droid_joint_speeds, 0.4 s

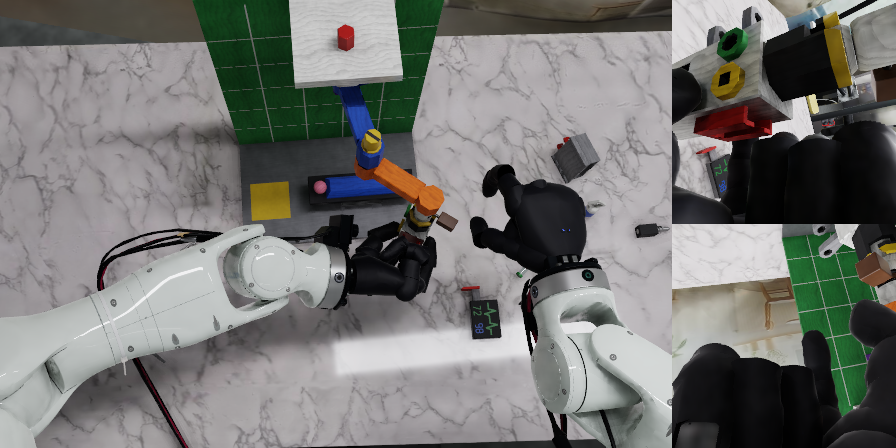R joints -81 -7 55 -135 3 39 -20, 433 -208 305, 34 69 -64, -91 40 -5, 25, tips -15 -139 196, -4 -167 190, -30 -137 94, -13 -136 82, 2 -128 80. L joints 32 -65 1 -86 141 1 28, 437 -136 172, 83 -34 -45, -39 -92 -1, 33, tips -35 144 188, -25 178 183, -29 139 86, -18 136 76, 1 130 70. Camera 165 -24 1124, 29 0 -96, -2 -100 0

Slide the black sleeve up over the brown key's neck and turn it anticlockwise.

[0.00, 0.00, 0.00, 0.00, 0.00, 0.00, 0.00, 0.68, 0.000, 0.000, 0.000, 0.000, 0.000, 0.000, 0.000, 0.000, 0.000, 0.000, 0.000, 0.000, 0.000, 0.000, 0.000, 0.03, 0.17, 0.02, -0.16, 0.03, 0.03, -0.02, 1.00, 0.002, -0.001, 0.000, 0.000, 0.000, 0.000, 0.000, 0.000, 0.000, 0.000, 0.000, 0.000, 0.000, 0.000, 0.000]
